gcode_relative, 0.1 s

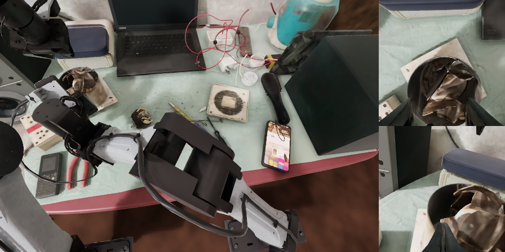R 422 282 115, 89 43 -18, 46 -87 17, 0. L 494 267 196, 38 4 -92, 3 -100 -4, 46. Camera 73 5 533, 45 -12 -89, -14 -99 6

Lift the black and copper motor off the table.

T1 G91 G1 X0.2 Y-0.3 Z0.4 A-1.0 B-0.9 C0.3 S0.0
T2 G91 G1 X-1.0 Y-0.3 Z-1.3 A0.5 B0.4 C-2.1 S63.2
